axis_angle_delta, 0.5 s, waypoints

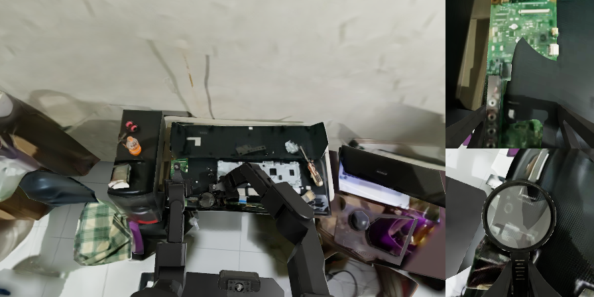R 468 76 8, -20 49 -85, 92 39 0, 16. L 506 259 10, 51 12 -85, 14 -99 -6, 71. Camera 54 39 1254, 46 3 -89, 7 -100 1

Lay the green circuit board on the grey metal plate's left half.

right position: 0.1 -0.1 4.3; rotation: -0.71 -0.51 -0.48 0.8; gripper: 0.0
left position: -1.4 -0.2 1.8; gripper: 3.0
